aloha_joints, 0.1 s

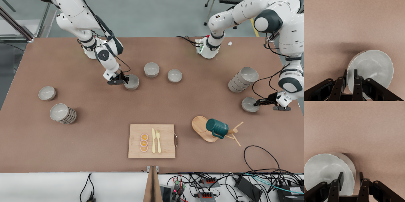R joints 9 9 30 -151 11 165 27, 331 -224 48, -2 16 -99, 2 -99 -16, 41. L joints 18 34 16 -106 -28 127 51, 523 816 35, 0 -28 -96, 2 -96 28, 18. Camera 875 6 1047, -35 0 -94, 0 100 0
[0.321, 0.601, 0.273, -1.843, -0.493, 2.221, 0.885, 0.20, 0.161, 0.164, 0.523, -2.639, 0.195, 2.881, 0.478, 0.46]

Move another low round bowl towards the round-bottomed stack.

[0.314, 0.574, 0.277, -1.871, -0.487, 2.223, 0.881, 0.00, 0.149, 0.143, 0.533, -2.645, 0.219, 2.862, 0.447, 0.46]
